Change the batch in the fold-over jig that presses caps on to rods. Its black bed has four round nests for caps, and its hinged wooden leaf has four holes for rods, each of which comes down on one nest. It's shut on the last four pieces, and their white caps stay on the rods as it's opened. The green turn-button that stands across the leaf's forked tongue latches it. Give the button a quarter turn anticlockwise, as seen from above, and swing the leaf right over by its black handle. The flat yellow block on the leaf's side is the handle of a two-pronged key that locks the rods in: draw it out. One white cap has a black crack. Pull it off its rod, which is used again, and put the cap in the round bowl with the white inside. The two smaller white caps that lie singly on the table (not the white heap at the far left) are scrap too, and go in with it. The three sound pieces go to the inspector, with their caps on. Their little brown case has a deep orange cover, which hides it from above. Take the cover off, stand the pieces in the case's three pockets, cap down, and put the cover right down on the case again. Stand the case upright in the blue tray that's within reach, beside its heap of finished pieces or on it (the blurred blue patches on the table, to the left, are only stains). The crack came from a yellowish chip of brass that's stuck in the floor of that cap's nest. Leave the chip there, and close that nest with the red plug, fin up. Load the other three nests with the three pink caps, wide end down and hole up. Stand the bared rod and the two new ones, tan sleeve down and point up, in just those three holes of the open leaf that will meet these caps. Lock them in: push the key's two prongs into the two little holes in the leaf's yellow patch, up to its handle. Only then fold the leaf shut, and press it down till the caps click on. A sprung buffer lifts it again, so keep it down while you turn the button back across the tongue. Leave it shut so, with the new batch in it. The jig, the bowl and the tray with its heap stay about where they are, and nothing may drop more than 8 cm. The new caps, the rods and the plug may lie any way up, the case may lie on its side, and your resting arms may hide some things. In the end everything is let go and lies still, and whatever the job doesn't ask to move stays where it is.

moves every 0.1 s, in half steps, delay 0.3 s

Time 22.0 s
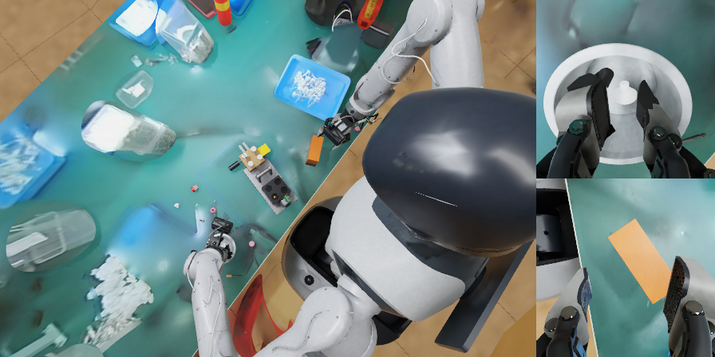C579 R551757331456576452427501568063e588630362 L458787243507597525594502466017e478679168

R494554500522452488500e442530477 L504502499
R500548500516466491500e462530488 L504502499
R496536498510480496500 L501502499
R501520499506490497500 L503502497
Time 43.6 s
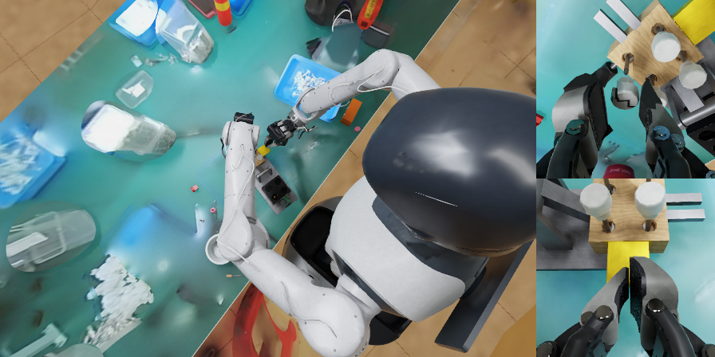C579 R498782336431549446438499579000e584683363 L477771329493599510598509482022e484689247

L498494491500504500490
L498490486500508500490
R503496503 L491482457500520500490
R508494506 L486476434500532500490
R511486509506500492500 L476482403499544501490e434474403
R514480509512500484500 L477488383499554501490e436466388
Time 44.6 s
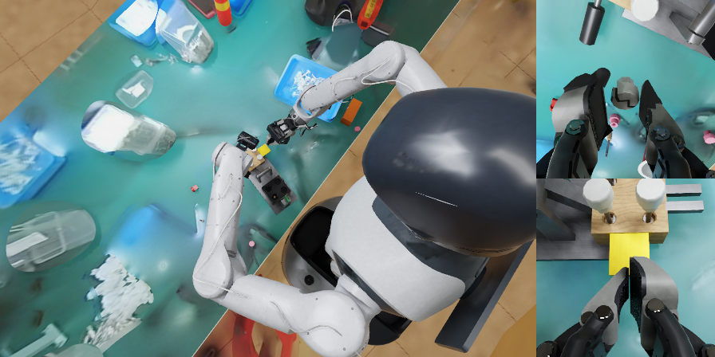C579 R500780337436559450439500579005e584676365 L473765307498599512583509445022e470685224

R476490476526496466511e449474476 L476514373499552499490
R478498479520496474500e457494477 L476516376499550499490
R488502487509498486500 L478518377499550501490
R493502493504498496500 L471518373497552503490
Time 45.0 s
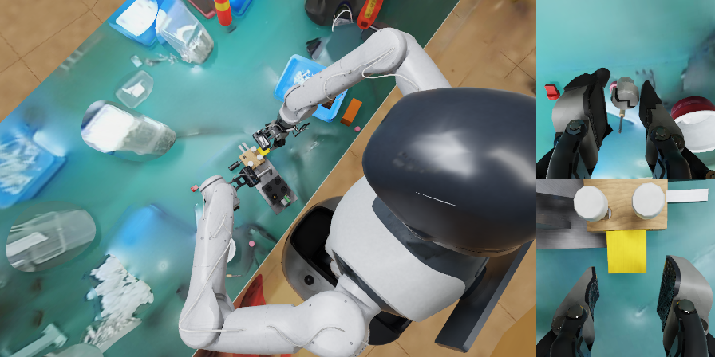C579 R498779336458585467439501579051e577664364 L467766282502599513553509416022e465678201

L471528373497556500490
L472538368497558500490e513452445
L479548381497552500490e509464465
L481554396494544500490
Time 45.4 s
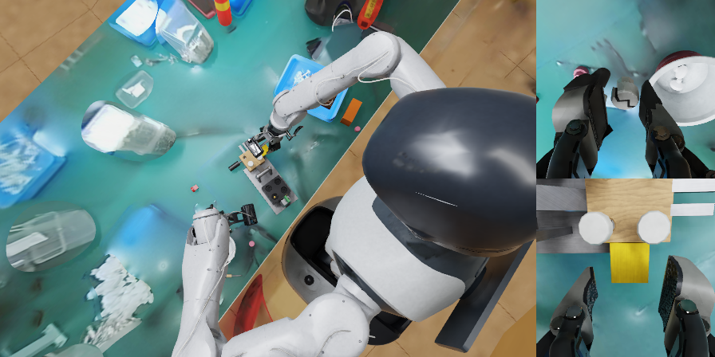C579 R496779334467590472438501579053e572663361 L462769259507599512519510402022e465667185

L487548441496524501490
L493542477499510501490
L500532492
L502526493
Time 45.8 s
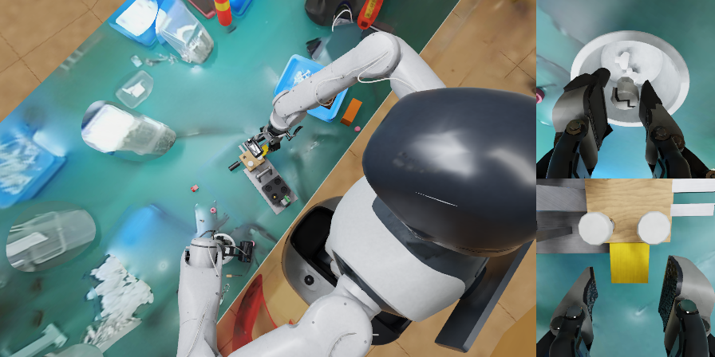C579 R496779334467590472438501579053e572663361 L458779240510599508486510402022e467661179

L500514497
L501506499
hold
hold
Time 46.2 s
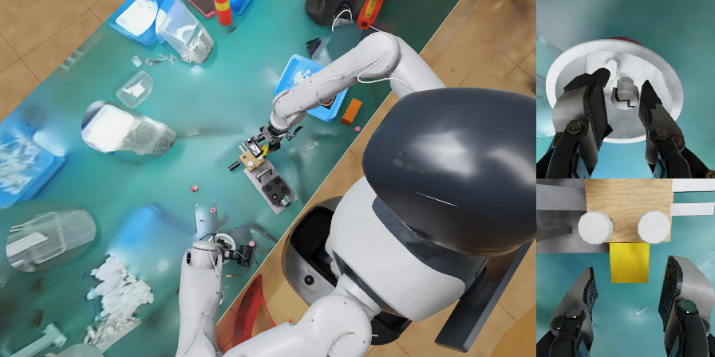C579 R496779334467590473438501579053e572663361 L457784238510599508482509402022e466663181

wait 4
R500504500 L500500500500500500514
R500508500 L500498500500500500510
R499516499 L500492500500500500506
R499524499 L499486501
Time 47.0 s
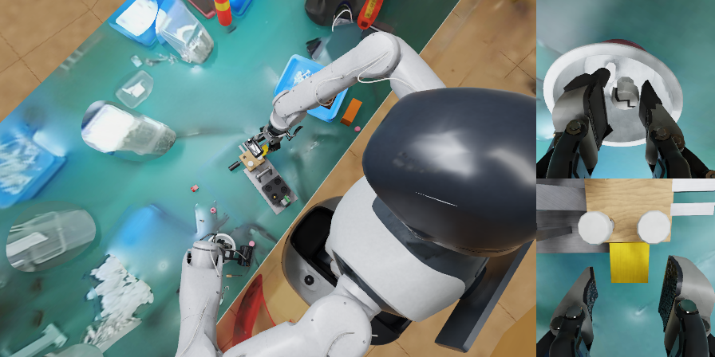C579 R496779334467590473438501579053e572663361 L458785238510599507482509402023e466663181

R500530497 L498472510501498499500
R502530496 L499460514
R502524496 L501454545506492492500
R500518497 L502454571508486485500
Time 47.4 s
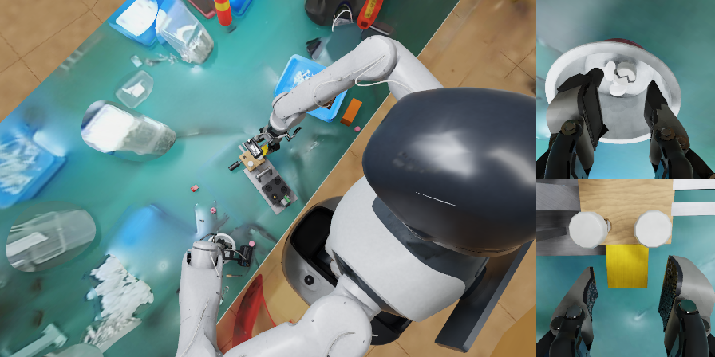C579 R496783334467590473438501579053e571666360 L458783238511599507483509402031e466662181

R499510499 L501466602511480482500
R499504499 L503478622514476479500
R499500499499500501474 L506492629517476477507
R500500497499500501474 L508500631518474478507
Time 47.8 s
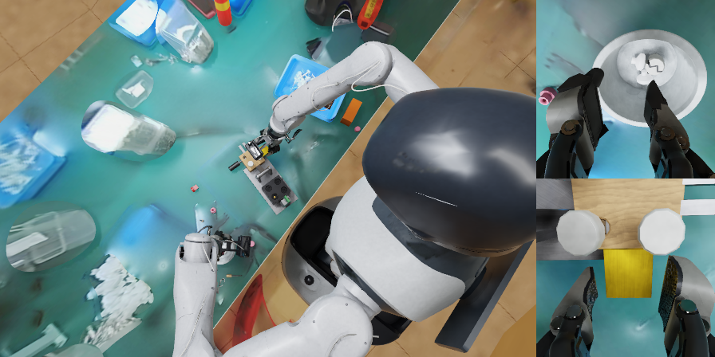C579 R496787334467590473438501579053e570669359 L459775248518598512492513401031e465662183

R501500499500500500484 L508508628519472480505
R500500500500500500489 L508510625521474481500e501538569
R500500500500500500489 L507516621521472481500e507544567
R500500500500500500489 L505520619521472484500
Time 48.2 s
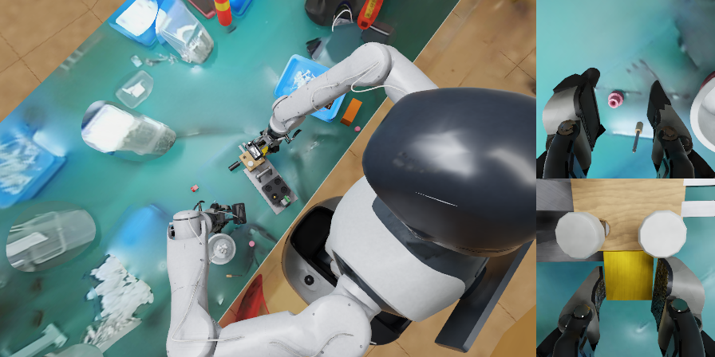C579 R496787334467590473439501579039e569669359 L461773275530591529514525404037e463668197

L507532612522472486500
L509536608523472487500
L509540581519476488500
L507540561516480491500
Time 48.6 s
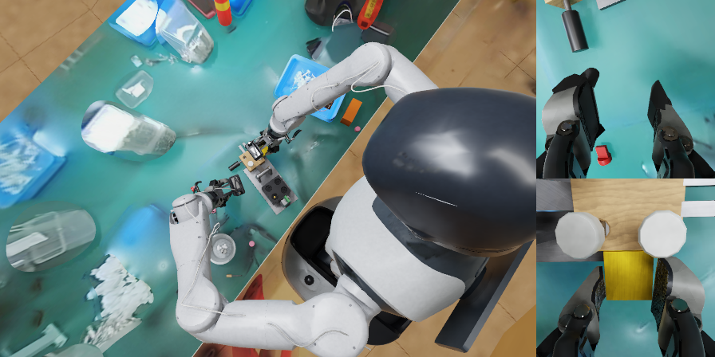C579 R496787334467590473439501579039e570669359 L462776301533581549537537415037e465677210

L504524529507490496500
L504508507
hold
hold
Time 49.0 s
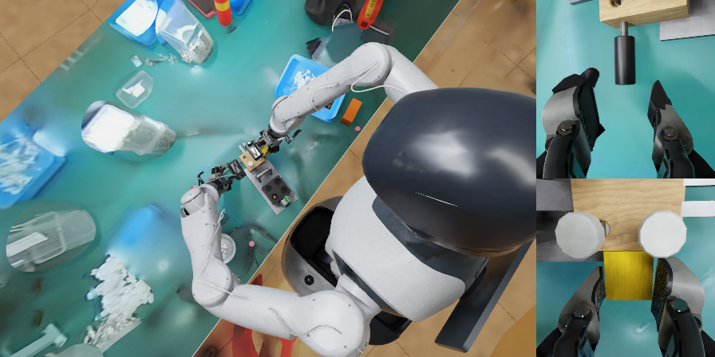C579 R496787334467590473439501579039e570669359 L463783317529571564552544427037e470687219

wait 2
L501502504
L503506506
L508516512
L510524518
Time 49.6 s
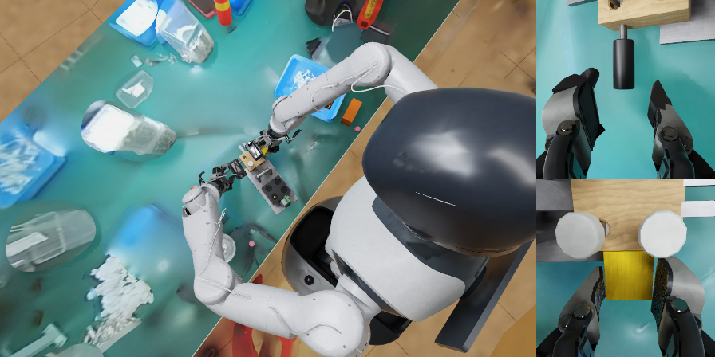C579 R496787334467590473439501579039e569669359 L463784317529571564553544428037e471689220

L513528520
L513528520
L511524515
L508518509
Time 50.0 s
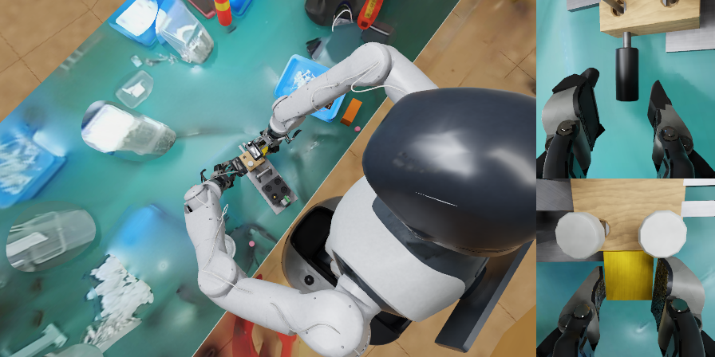C579 R496787334467590473439501579039e569669359 L465787321529571565553545428037e473691224

L504510502500500500472
L503506497500500500472
L502504496499500499483
L499500499500500500489
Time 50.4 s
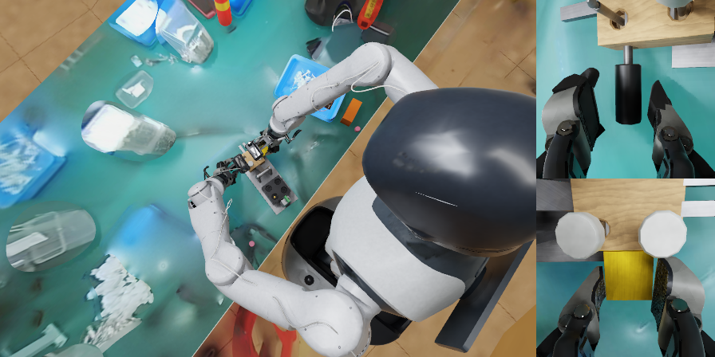C579 R496787334467590473439501579039e570669359 L466790324529571565553545428032e476693229

L499500499500500500489
L500500500500500500488
hold
hold
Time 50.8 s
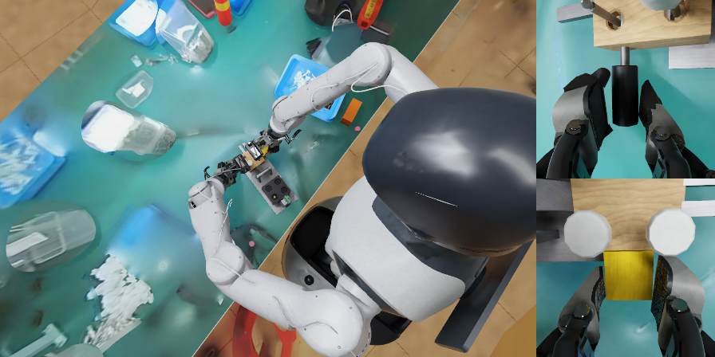C579 R496787334467590473439501579039e570669359 L466791324529571565553544428022e476693229

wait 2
R504500502
R508500506
R519500515
R529500520
R537500526
